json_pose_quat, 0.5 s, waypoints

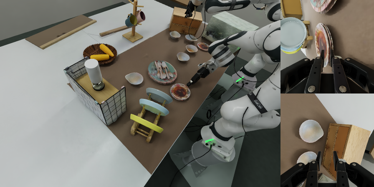R 733 -260 259, 38 -41 -83, 57 -61 56, 30. L 329 245 45, 20 86 -47, -10 -45 -89, 16. Camera 263 988 723, 31 -50 -81, -74 -66 11
{"right": {"position": [0.733, -0.260, 0.259], "rotation": [0.272, 0.890, 0.351, 0.105], "gripper": 0.030}, "left": {"position": [0.329, 0.245, 0.045], "rotation": [0.514, -0.851, 0.096, -0.060], "gripper": 0.016}}

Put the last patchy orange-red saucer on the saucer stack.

{"right": {"position": [0.734, -0.260, 0.259], "rotation": [0.272, 0.889, 0.352, 0.107], "gripper": 0.029}, "left": {"position": [0.333, 0.147, 0.078], "rotation": [0.496, -0.840, 0.193, -0.108], "gripper": 0.027}}
